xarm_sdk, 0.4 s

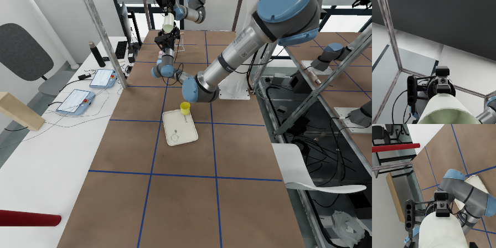R 524 -11 546, 1 85 -53, -32 -50 -80, 72. L 522 17 528, -1 -85 53, -95 18 26, 76. Camera 377 1052 914, 3 -58 -82, -100 -4 -1
right.set_servo_cartesian([524.1, -10.8, 546.1, -123.5, 15.5, -10.6])
right.set_gripper_position(698)
left.set_servo_cartesian([521.7, 16.9, 527.9, 26.4, -53.8, 57.7])
left.set_gripper_position(734)

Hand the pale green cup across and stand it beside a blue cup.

right.set_servo_cartesian([523.8, -9.5, 545.2, -123.5, 15.4, -10.6])
right.set_gripper_position(403)
left.set_servo_cartesian([521.6, 15.4, 529.1, 26.3, -53.7, 57.7])
left.set_gripper_position(353)
